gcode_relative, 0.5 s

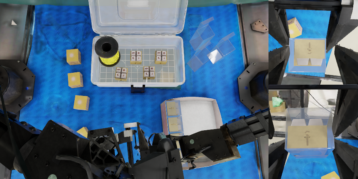R -210 84 218, -12 99 -1, 99 12 2, 51. L -214 68 261, -1 12 -99, -99 -16 -1, 53. Camera -138 10 678, 20 0 -98, 1 -100 0

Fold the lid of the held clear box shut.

T1 G91 G1 X-0.8 Y0.1 Z0.2 A0.0 B0.0 C0.0 S39.6
T2 G91 G1 X-0.1 Y1.1 Z6.0 A0.1 B-0.3 C0.3 S56.1
